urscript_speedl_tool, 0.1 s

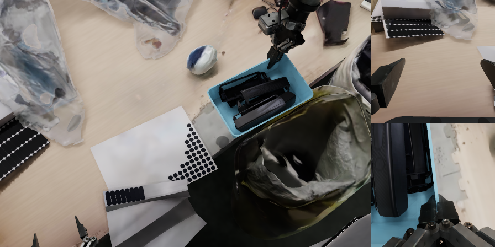R 205 821 524, -25 92 -31, -46 17 87, 5. L -277 853 142, -40 30 86, 91 1 42, 88. Camera 961, 0 91 41, 100 0 0

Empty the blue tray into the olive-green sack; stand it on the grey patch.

speedl(in_tool([-0.058, -0.014, -0.022, -0.05, 0.01, 0.05]), a=5) # right
rq_move(255) # right
speedl(in_tool([0.000, 0.000, 0.000, 0.00, 0.00, 0.00]), a=5) # left
rq_move(0) # left
